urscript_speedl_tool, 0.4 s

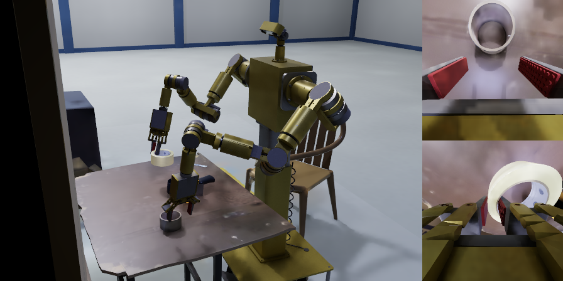R -271 729 1842, -20 94 -29, 86 3 -50, 18. L -121 807 1365, -16 97 20, 82 1 57, 81. Camera 882, 0 34 94, 100 0 0

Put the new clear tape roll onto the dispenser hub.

speedl(in_tool([-0.114, 0.229, 0.038, 0.07, -0.05, 0.00]), a=5) # right
rq_move(255) # right
speedl(in_tool([0.000, 0.000, 0.000, 0.00, 0.00, 0.00]), a=5) # left
rq_move(0) # left
